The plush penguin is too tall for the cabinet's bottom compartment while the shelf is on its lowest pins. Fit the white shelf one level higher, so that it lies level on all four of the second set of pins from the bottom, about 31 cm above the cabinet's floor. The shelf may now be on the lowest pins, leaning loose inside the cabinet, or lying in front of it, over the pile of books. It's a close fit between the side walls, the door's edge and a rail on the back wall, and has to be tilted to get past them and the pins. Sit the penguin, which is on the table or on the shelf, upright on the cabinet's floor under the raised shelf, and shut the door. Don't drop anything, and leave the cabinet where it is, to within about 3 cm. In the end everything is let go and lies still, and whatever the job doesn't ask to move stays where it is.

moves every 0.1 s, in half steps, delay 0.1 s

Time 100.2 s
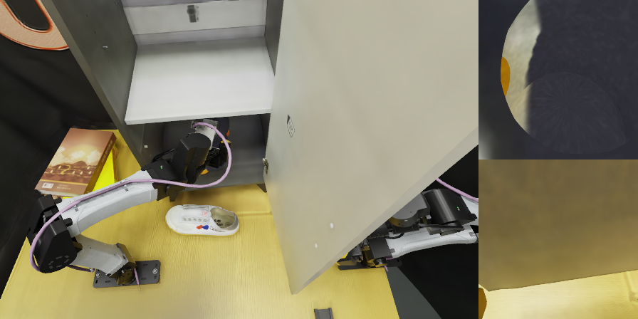C557 R546662301412547500499499600094 L480666378528539588595502469068

L504510522496500498500
L506514521494500499500
L506518523492500499500
L503518516492500499500
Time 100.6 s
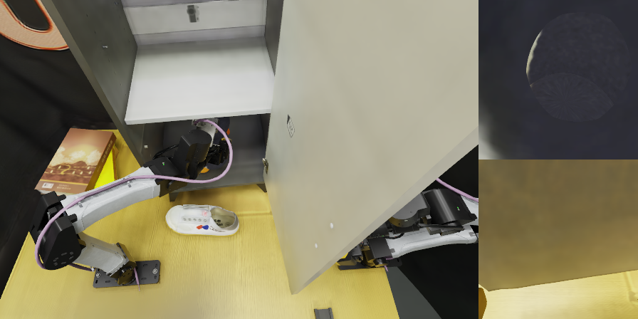C557 R546662301412547500499499600094 L480667380528540587595502469067

L499516512494500499500
L499516506
L499516506
L499516506
L499516506
L499516506
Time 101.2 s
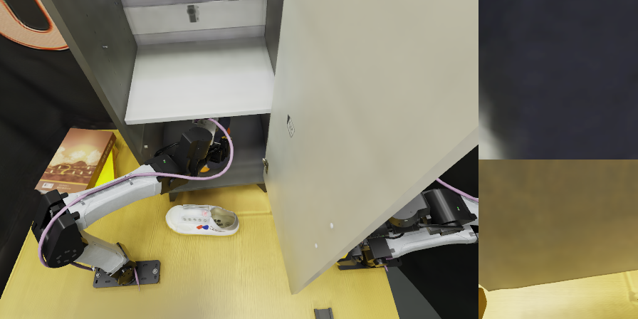C557 R546662301412547500499499600094 L480667381528541587595501469067

L500516504
L500516502
L498516500
L498516498
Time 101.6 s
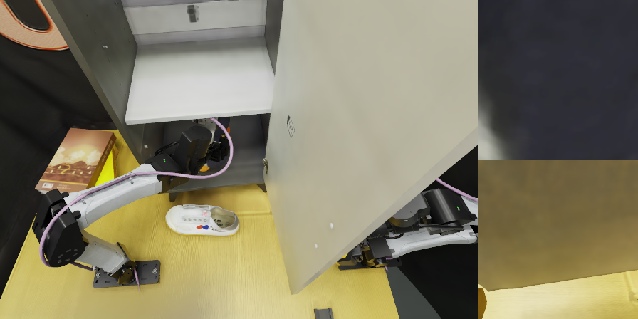C557 R546662301412547500499499600094 L480667382527541587595500470067

L498516498
L498514498
L498514498
L498514498
L498514496
L500514496
L498514496
L498514496
L498514496
L498514496
L498512496
L498512496
L498512496
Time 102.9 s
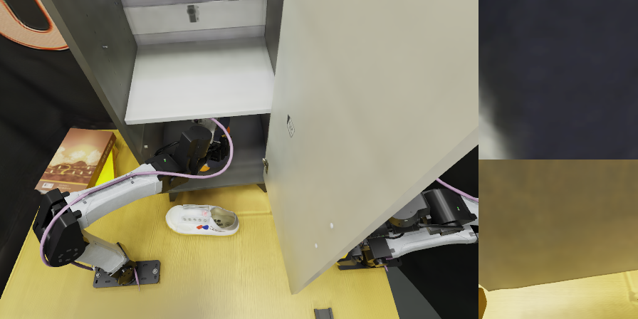C557 R546662301412547500499499600094 L480667383528540587595500470067

L498512496
L498512498
L498510498
L498510496
L498510498
L498510498
L498508498
L500508498
L500508498
L500508498
L500506498
L500506498
L500506498
L500506498
L500506498
L500506498
L500506498
R500500500498500500460 L498506498498500502528
R500500500500500500460 L498506500498500502528
R500500500500500500460 L498498502500500502516
R500500500500500500460 L505458511513500493500
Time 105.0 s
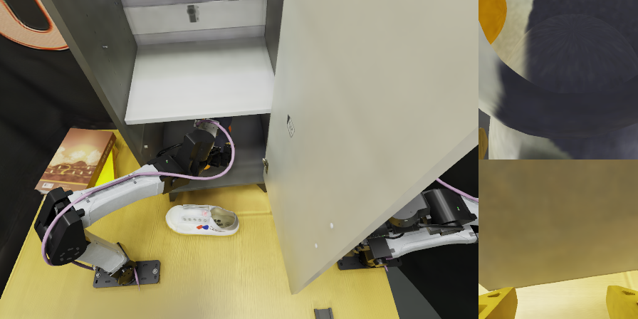C557 R546662301412547499499500600050 L479676380526550583595503469093

R500500500500500500460 L511424517522498484500
R500500500500500500474 L511420517524498482500
R500500500500500500491 L511422517524498482500
L511424517522498482500
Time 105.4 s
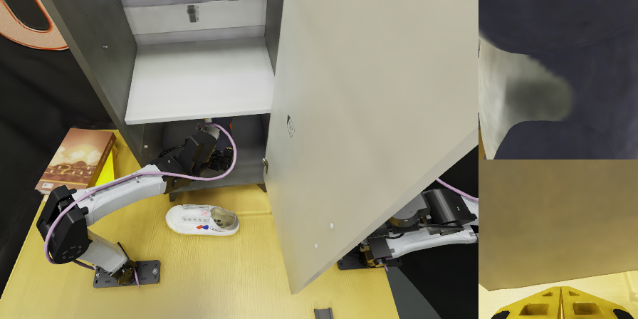C557 R546662301412547499499500600000 L479678380525552581595505468093

L509430515520498484500
L505452511515498489500
L501480506507500495500
L500504502
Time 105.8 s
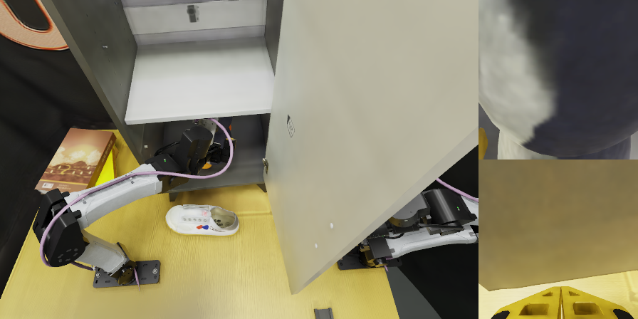C557 R546662301412547499499500600000 L480668382528542586595500469093

L492504473498504502500
L483498444496506504500
L481500446496506504500
L476504432491506505500
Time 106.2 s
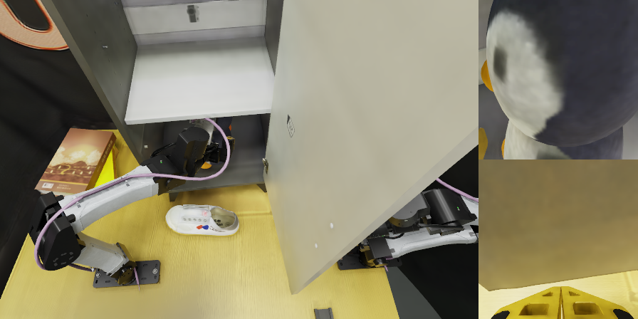C557 R546662301412547499499500600000 L479665380529540587595499469093

L472518427489506509500
L476536436487506513500
L468536431483506514500
L462534428481506514500
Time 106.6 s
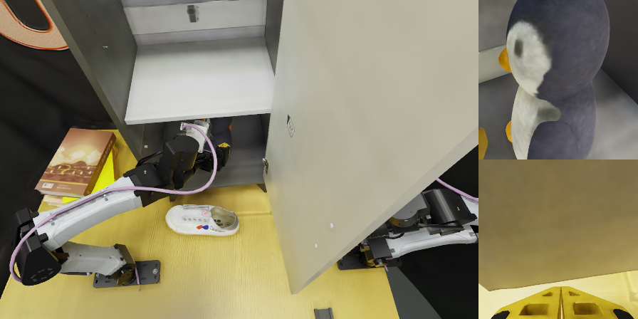C557 R546662301412547499499500600000 L477659370534538586593498464093

L462538430479506514500
L455540424476506516500
L449544423472506520500
L445550419468508523500
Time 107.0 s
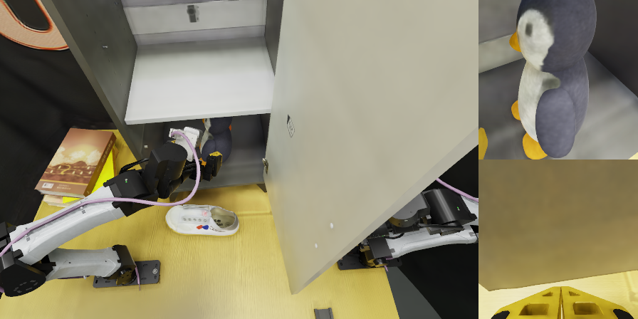C557 R546662301412547499499500600000 L472656359537541583592498460093

L441546416466508523500
L440536414466510523500
L442528412466512519500
L431530417466506519500
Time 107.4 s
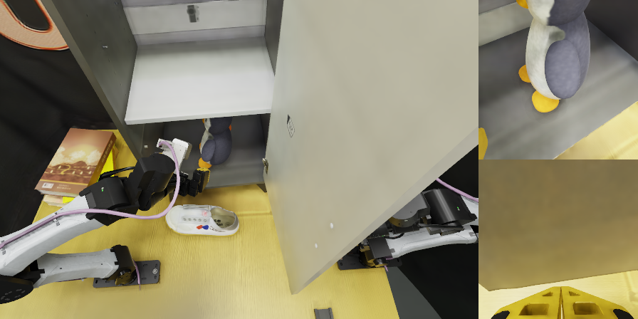C557 R546662301412547499499500600000 L464657349537551578590500457093

L423534423464500519500
L428538435466498519500
R496494504499500506500 L420540449468490517500
R489490507499500510500 L411542458468484517500
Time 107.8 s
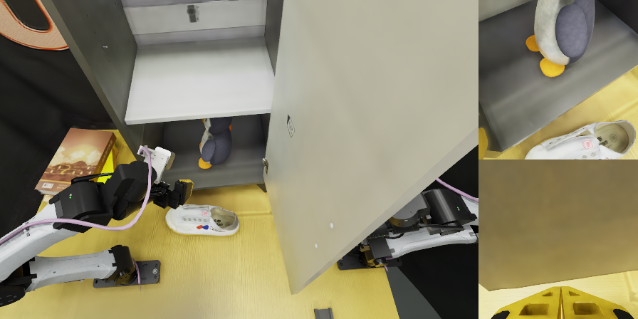C557 R546662301412547499499500600000 L454656338536560571590498456093

R485488507499500512500 L413538464470480515500
R482486504501498516500 L406536471473474514500
R480484502500494518500 L404534475473472512500
R482484502500496518500 L411536480473474512500
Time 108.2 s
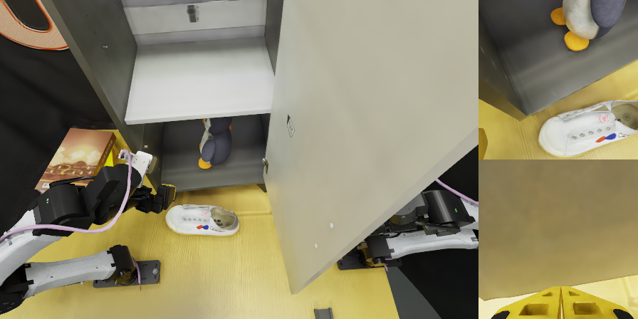C557 R544661303410544501501501600000 L441657335527567569594498465093

R482480504502496518500 L412532478473474512500
R482480498502494518500 L420530477473478510500
R482480500503494516500 L426532477473482510500
R486484501503496514500 L452530476477492508500
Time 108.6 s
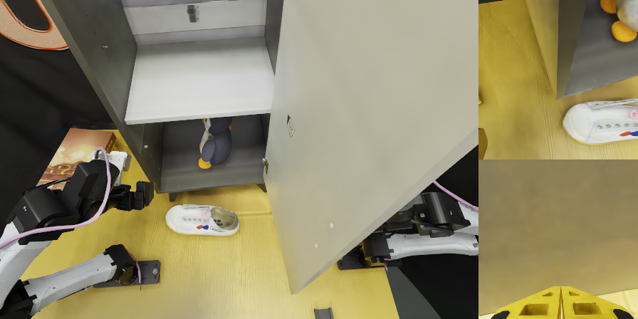C557 R542659304408538501501501600000 L428658335515571569598497482093

R488486499503496512500 L466528475479498508500
R488488499503496510500 L476524478479502506500
R490490499501496510500 L470522481480498504500
R492490501501496510500 L474520482482498502500
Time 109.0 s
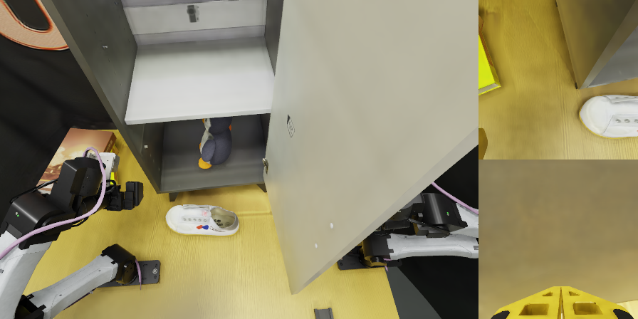C557 R540658305406534500501501600000 L419660334506575566600499493093

R492494499501496508500 L486520481484502503500
R494492497501496508500 L492520479484506501500
R494492497503496508500 L492518481484504501500
R494494499503498506500 L488518483484500501500
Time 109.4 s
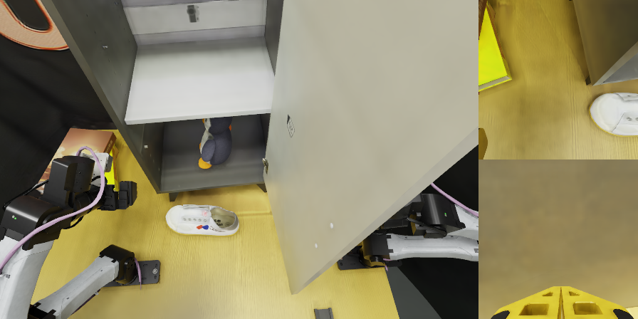C557 R539657305405531500500501600000 L415660333502576565600500497093

R494494501503498506500 L491518483486502499500
R494494499501498506500 L495518484486504499500
R496498500 L501518484486504499500
L509518485486508497500
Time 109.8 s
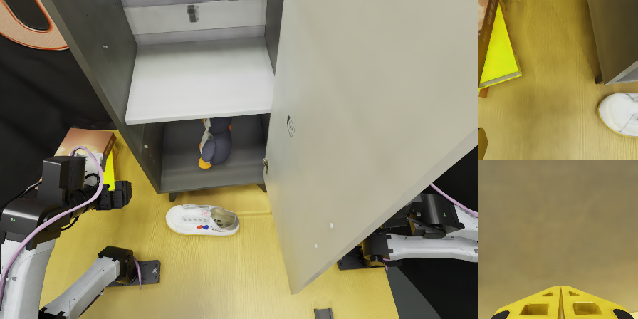C557 R539656305404529500500501600000 L411660333499577564600501500093

L509516487488506497500
L509516487488504497500
L507516487488504497500
L507514489488502497500
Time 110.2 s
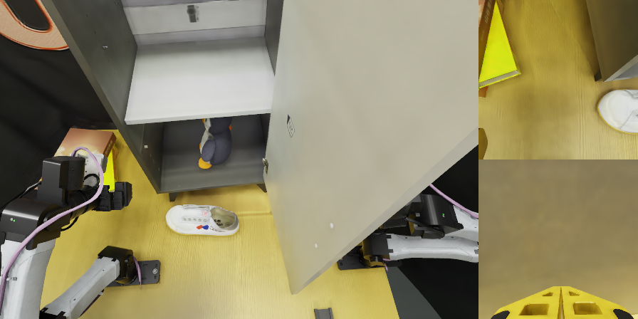C557 R539656305404528499500501600000 L412660332500578563600502498093

L505512492492502497500
L504508498
L502504500
hold
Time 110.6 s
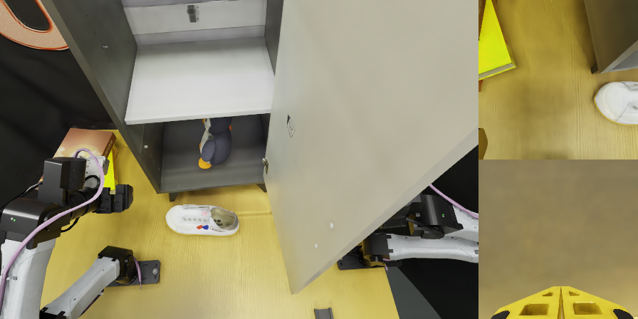C557 R539656305404527499499501600000 L413662331502580560600500497093

hold
hold
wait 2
R476500498500502498500
R454500494500504498500
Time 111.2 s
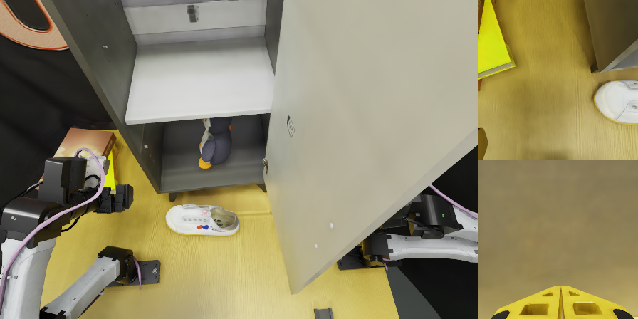C557 R538656305404527499499501600000 L413662331502580560600500496093

R426498491500512498500
R412494498500522500500
R431486510499526506500
R430472522499532512500
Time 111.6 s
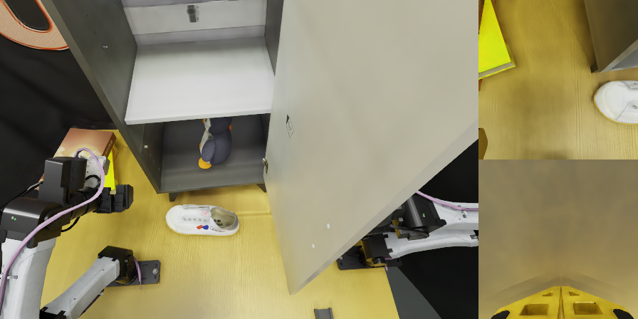C557 R528659301405533498498499600000 L413662331502580560600500496093

R424462523499536516500
R424460517499534516500
R416452520498536520500
R413448526498538522500
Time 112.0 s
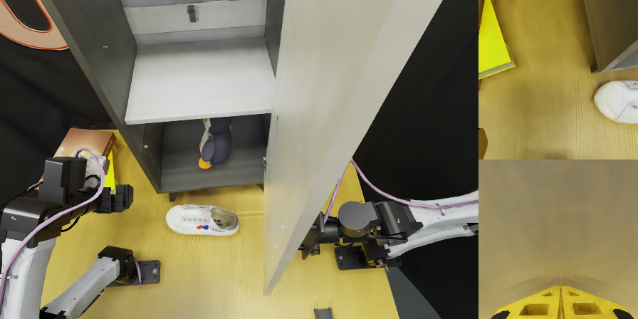C557 R517661302406533510510497599000 L413662331502580560600500496093

R421446529498534524500
R421440533498536526500
R418438539499536528500
R422440537500534526500
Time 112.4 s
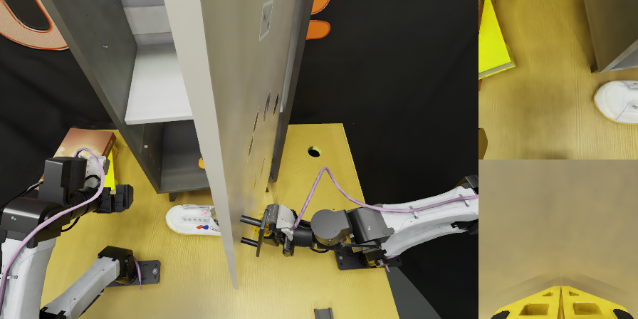C557 R504661305408531524523496597000 L413662331502580560600500496093

R422440543500534526500
R423442549500534526500
R429446550500534524500
R428450558500534524500
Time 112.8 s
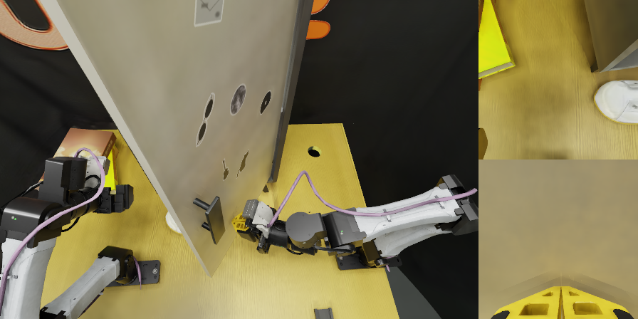C557 R493659308409525534534495594000 L413662331502580559600500496093

R432450564502536524500
R438454561502534522500
R440456569502534520500
R443456573504534518500
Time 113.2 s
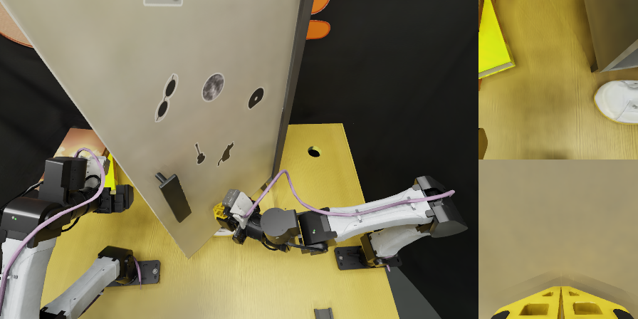C557 R481657317414519548548496588000 L413662331502580559600500496093

R449460570505532516500
R451464578507534517500
R453468580507534515500
R462472565505528512500
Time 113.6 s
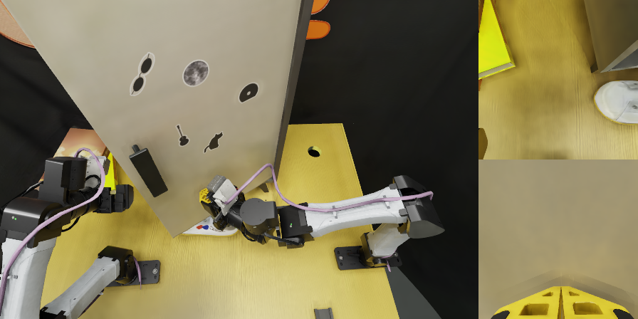C557 R472654327420513559560498580000 L413662331502580560600500496093

R468474569505528512500
R469474574507530511500
R469476572507528511500
R476482570507526509500
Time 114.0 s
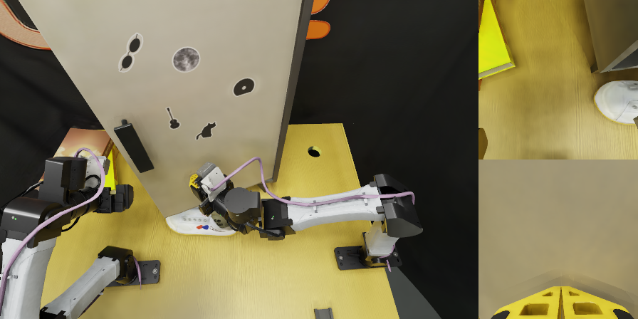C557 R466652337427508568568498573000 L413662331502580560600500496093

R486488563505522507500
R491486555503518506500
R493488535502514504500
R491490531502512504500
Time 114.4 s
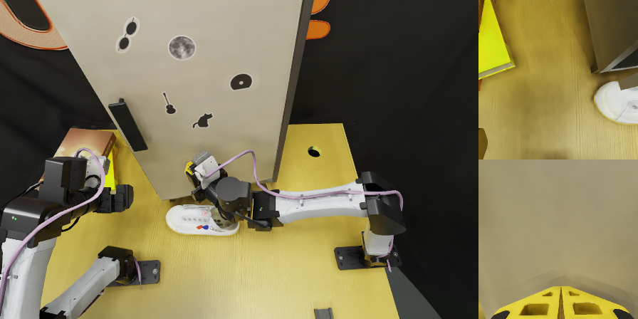C557 R464652345433505574574498567000 L413662331502580560600500496093

R490492527502512502500
R488496527502510502500
R490500523502510500500
R492500523502510502500
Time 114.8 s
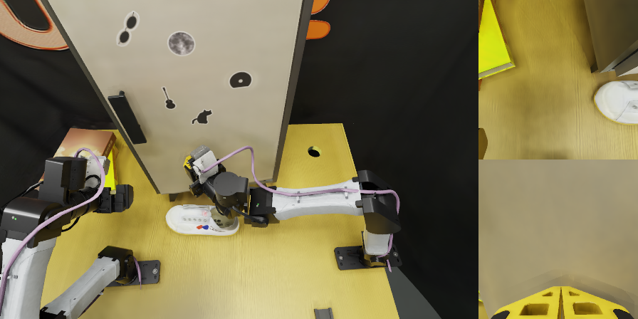C557 R463650349435503576576499565000 L413662331502580560600500496093

R492498525502510502500
R492498525502510502500
R491498527502510502500
R494498526500508502500
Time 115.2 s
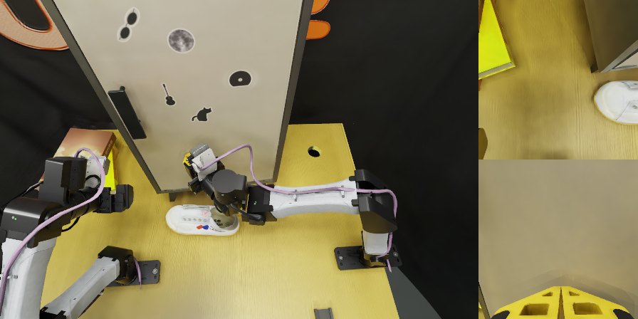C557 R463650351436502577577499564000 L413662331502580560600500496093

R494498524500508502500
R498498524500510500500
R498498524500510500500
R498500524500510500500
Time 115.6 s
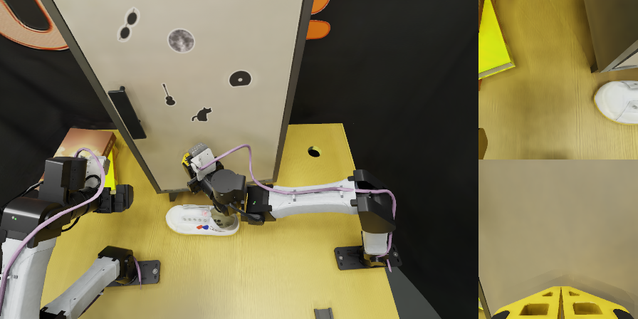C557 R462650351436502577577499564000 L413662331502580560600500496093

R500500524500510500500
R502502524500510500500
R508506525500510498500
R510506523500510498500
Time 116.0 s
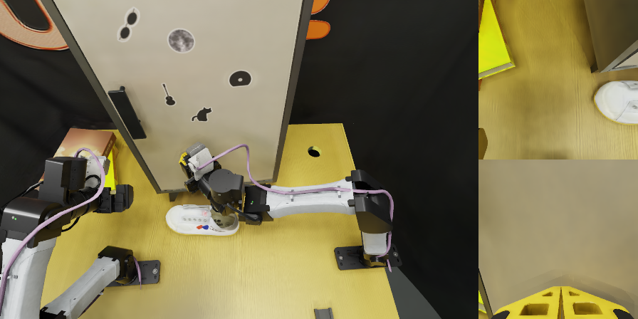C557 R461649351436501577577500564000 L413662331502580560600500496093

R510506523500510498500
R510506523500510498500
R510506523500510498500
R510506523500510498500
R510506523500510498500
R522502498500504498500
R535500471500496498500
R545498452500492498500
R546488436500486500500
R537466429499484506500
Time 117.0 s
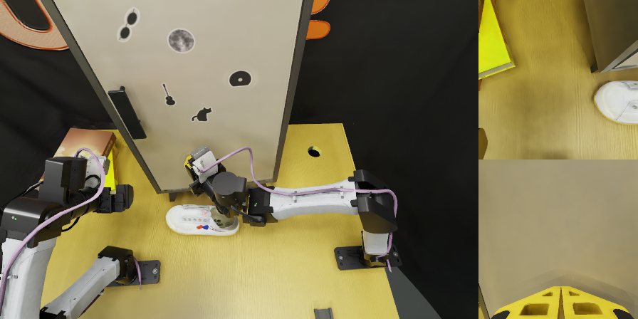C557 R464653351437504577577497563000 L413662331502580560600500496093

R524464434499484508500
R518472437499484506500
R517486445500484504500
R517490445500484502500
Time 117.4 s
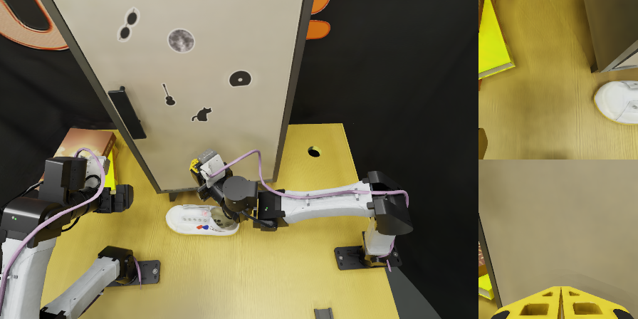C557 R468649345434502575575498566000 L413662331502580560600500496093

R515486445500484504500
R513480445500484504500
R513480447499484506500
R513482449500484504500
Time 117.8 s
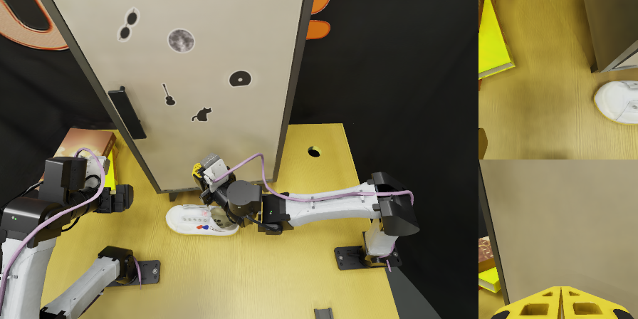C557 R469649342432503574573498568000 L413662331502580560600500496093

R513486449500484504500
R510486455500486504500
R508488459500486504500
R507486463500488504500
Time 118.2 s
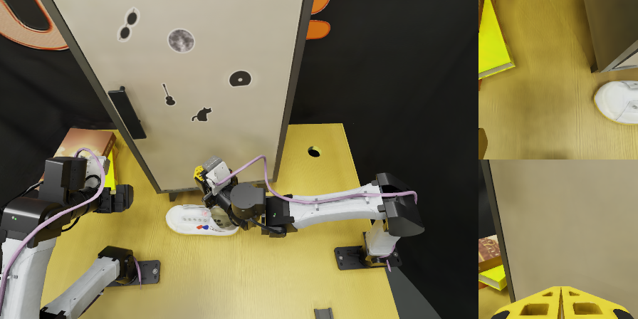C557 R470649340431503572572498569000 L413662331502580560600500496093

R507486465500488504500
R507486465500488504500
R507486465500488504500
R505486470500488504500
R502490482500492504500
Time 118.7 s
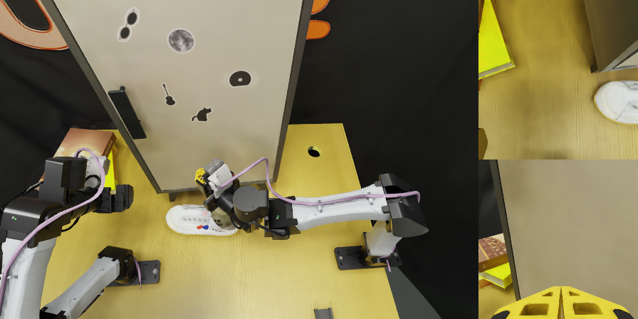C557 R471648337429502571571498571000 L413662331502580560600500496093

R499498494
R496506498
R496508498
R498506500
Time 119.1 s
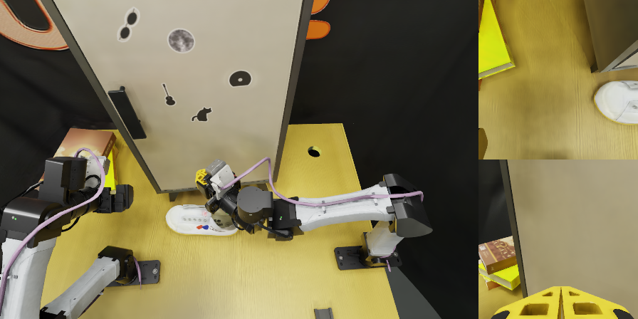C557 R472647336427501569569499573000 L413662331502580560600500496093

R498506500
R498504500
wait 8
R500502502500500498540
R498502502500500498540
R498502502500500498540
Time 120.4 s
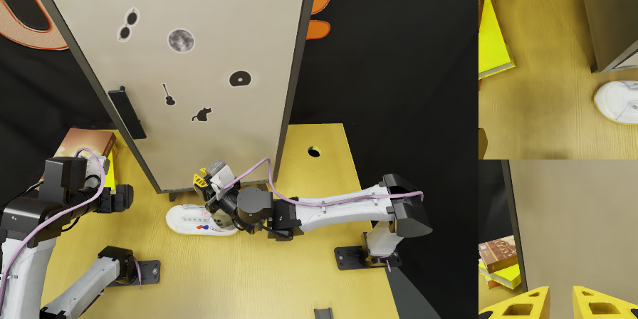C557 R472647335427501569569499573014 L413662331502580560600500496093

R500502502500500498540
R500502502500500498540
R500502502500500500529
R500502502500500498513
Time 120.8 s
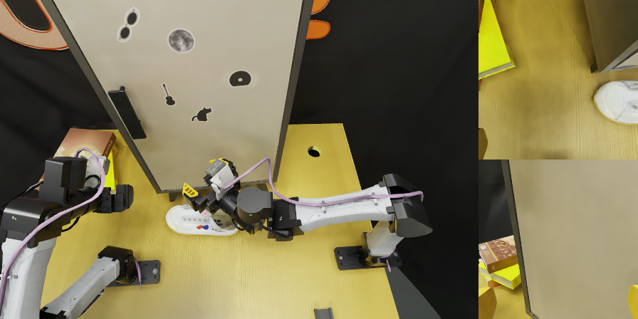C557 R472647335427501569569499573085 L413662331502580560600500496093

R500502502500500498505
R500502502
hold
hold
hold
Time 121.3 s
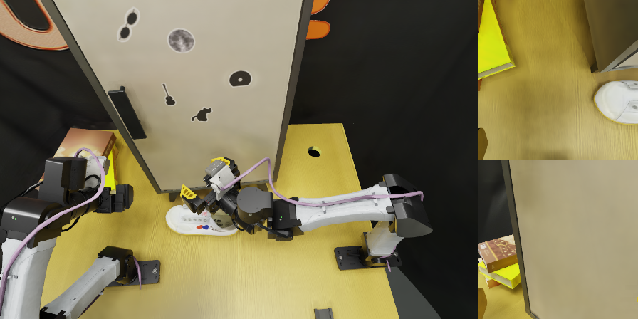C557 R472647335427501569569499573093 L413662331502580560600500496093

hold
hold
hold
hold
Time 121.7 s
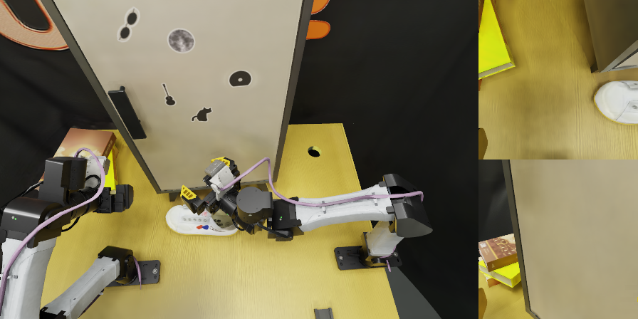C557 R472647335427502568568499573093 L413662331502580560600500496093

hold
hold
hold
hold
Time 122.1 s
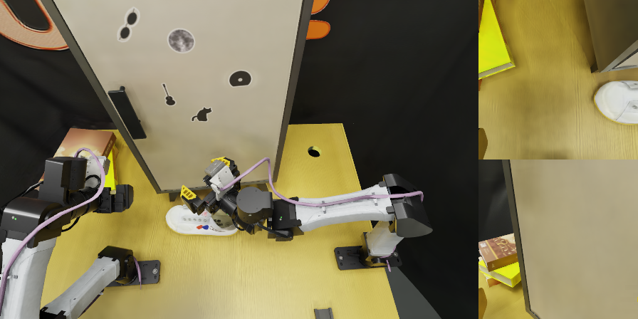C557 R472647335427502568568499573093 L413662331502580560600500496093

hold
hold
hold
hold
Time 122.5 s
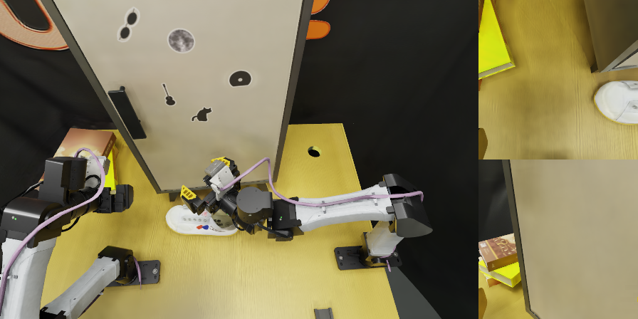C557 R472647335427502568568499573093 L413662331502580560600500496093

hold
hold
